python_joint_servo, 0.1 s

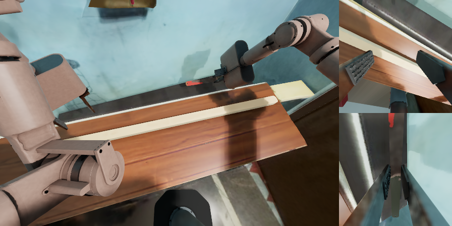R joints -33 97 62 -36 19 64 -81, 675 -111 47, 41 16 -90, 88 18 44, 19. L joints -128 -107 84 -104 25 139 -28, 423 410 139, 0 -2 -100, 65 -76 1, 82. Camera 214 134 524, 50 -3 -87, -2 -100 2
right.servo_j([-0.584, 1.687, 1.083, -0.631, 0.340, 1.119, -1.417])
right.gripper.move(0.019)
left.servo_j([-2.234, -1.867, 1.471, -1.809, 0.431, 2.428, -0.492])
left.gripper.move(0.082)

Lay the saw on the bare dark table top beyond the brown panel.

right.servo_j([-0.590, 1.694, 1.089, -0.592, 0.333, 1.079, -1.427])
right.gripper.move(0.000)
left.gripper.move(0.081)
